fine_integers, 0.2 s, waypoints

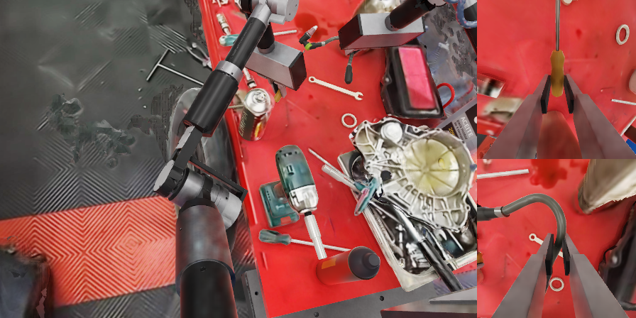R 642 -79 109, 31 6 -95, -1 -100 -7, 9. L 591 109 53, -13 -34 -93, -74 -59 32, 15. Camera 148 388 835, 34 -17 -93, -21 -97 10
64175,-7901,10874,-30410,385,-4749,855,59055,10883,5283,25131,-11609,283,1521

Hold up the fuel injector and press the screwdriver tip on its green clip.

64305,-7629,11094,-30341,447,-4754,309,59060,10671,5354,25074,-11652,235,1006
